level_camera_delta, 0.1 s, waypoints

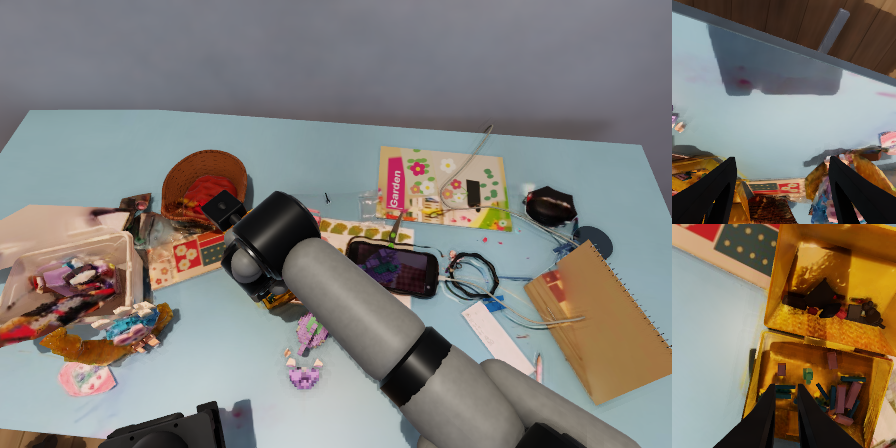R -102 533 223, -24 94 24, 68 -1 74, 14. L -166 497 6, -9 94 33, -96 0 -27, 57. Camera 597, 1 87 49, 100 -1 0

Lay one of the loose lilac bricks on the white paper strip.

R501504498499500502501 L500500500501501500501
